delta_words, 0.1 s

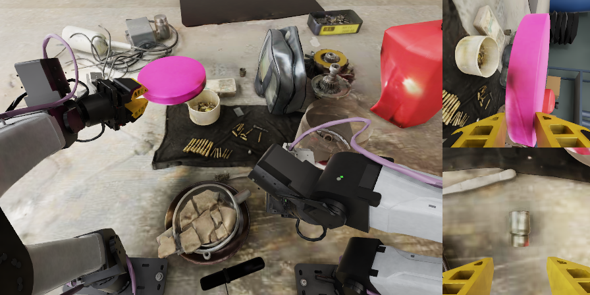R 131 485 230, 3 88 48, 100 1 -8, 44. L -185 360 422, 63 31 71, 20 -95 24, 23. Camera 548, -2 80 60, 100 2 0

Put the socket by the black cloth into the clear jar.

R down 7 away 5 tipaway 0 open 1 L right 0 close 23
